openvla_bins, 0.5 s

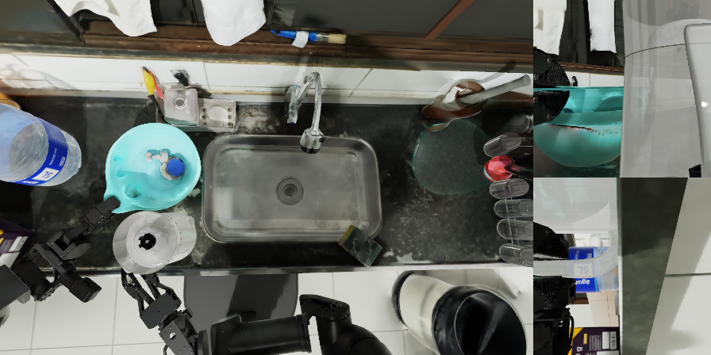R -345 229 717, -67 -72 19, -75 63 -22, 17. L -372 62 687, 67 -72 18, -9 17 98, 3. Camera 856, 9 -17 -98

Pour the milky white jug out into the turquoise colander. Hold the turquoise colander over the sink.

127 128 129 129 128 129 83 128 127 127 128 128 128 85
